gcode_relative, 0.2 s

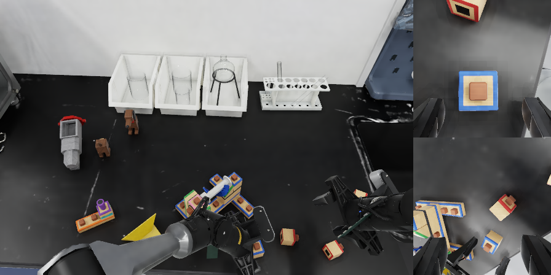R 295 -224 175, 36 34 -87, -67 -56 -49, 56. L 263 -69 31, 12 -45 -88, -96 -29 2, 62. Camera -1 24 766, 65 3 -76, 5 -100 0

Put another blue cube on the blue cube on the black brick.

T1 G91 G1 X0.0 Y0.0 Z0.0 A0.0 B0.0 C0.0 S56.2
T2 G91 G1 X0.6 Y-2.6 Z-4.4 A0.1 B-0.1 C0.1 S61.7
